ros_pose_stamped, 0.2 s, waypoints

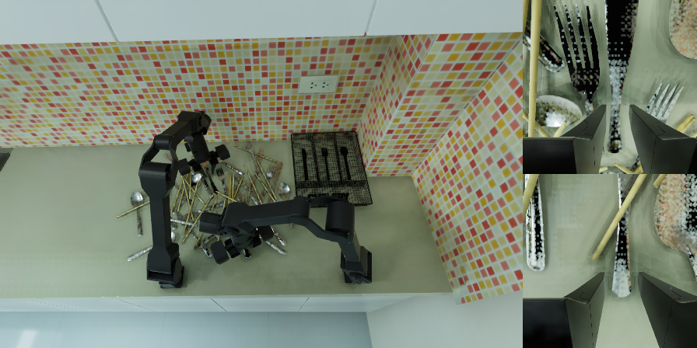R 80 56 25, 0 -1 -100, 43 -90 1, 28. L 372 196 22, -21 -9 -97, 40 -92 0, 20. Camera -192 -15 896, 54 1 -84, -2 -100 -3
right_pose: {position: {x: 0.0798, y: 0.0564, z: 0.0254}, orientation: {x: 0.976, y: 0.219, z: 0.001, w: 0.006}}
right_gripper: {position: 0.0284}
left_pose: {position: {x: 0.3725, y: 0.1962, z: 0.0223}, orientation: {x: 0.973, y: 0.202, z: -0.112, w: 0.024}}
left_gripper: {position: 0.0197}

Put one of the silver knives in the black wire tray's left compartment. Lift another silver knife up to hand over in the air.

right_pose: {position: {x: 0.0798, y: 0.0565, z: 0.0197}, orientation: {x: 0.975, y: 0.220, z: 0.002, w: 0.008}}
left_pose: {position: {x: 0.3726, y: 0.1962, z: 0.0172}, orientation: {x: 0.972, y: 0.203, z: -0.113, w: 0.022}}
